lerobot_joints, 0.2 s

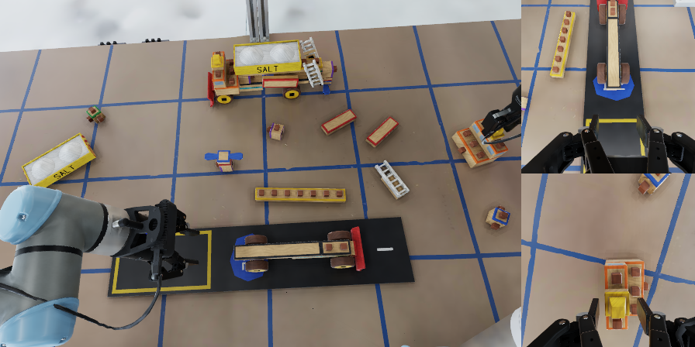R joints 60 -67 98 -123 -89 -224, 590 -559 89, 0 0 -100, -26 97 0, 50. L joints -84 -73 -138 -61 62 95, 330 142 142, 1 -48 -88, -100 -1 0, 54. Camera 197 -27 807, 40 4 -92, -3 -100 -6
{"right_j1.pos": 60.1, "right_j2.pos": -66.7, "right_j3.pos": 98.5, "right_j4.pos": -123.0, "right_j5.pos": -89.4, "right_j6.pos": -224.4, "right_grip.pos": 57, "left_j1.pos": -84.3, "left_j2.pos": -73.4, "left_j3.pos": -138.0, "left_j4.pos": -60.8, "left_j5.pos": 61.8, "left_j6.pos": 95.3, "left_grip.pos": 61}

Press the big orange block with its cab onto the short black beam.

{"right_j1.pos": 60.0, "right_j2.pos": -66.0, "right_j3.pos": 98.9, "right_j4.pos": -124.1, "right_j5.pos": -89.4, "right_j6.pos": -224.8, "right_grip.pos": 57, "left_j1.pos": -84.3, "left_j2.pos": -73.4, "left_j3.pos": -138.0, "left_j4.pos": -60.8, "left_j5.pos": 61.8, "left_j6.pos": 95.3, "left_grip.pos": 61}
